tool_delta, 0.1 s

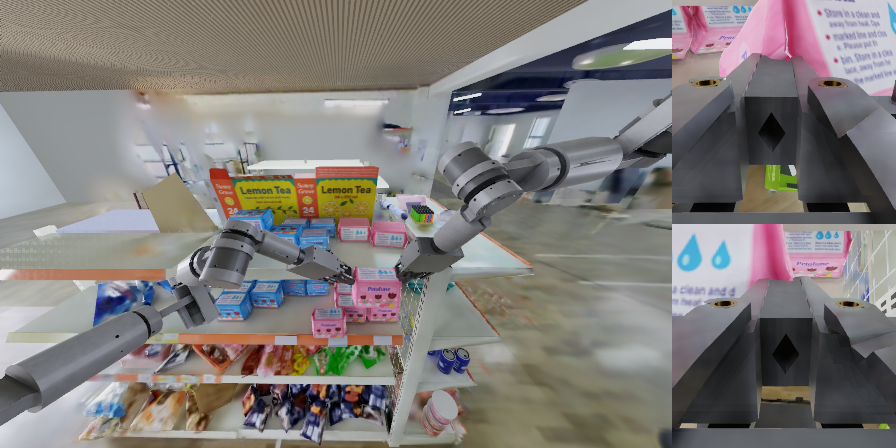R 188 381 422, -9 86 51, 100 9 2, 0. L 40 394 431, 62 68 38, 78 -53 -33, 0. Base. Camera 792, -1 44 90, 100 1 0

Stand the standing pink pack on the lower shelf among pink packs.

R494503510499500500500 L494495510502500500500 B500500500
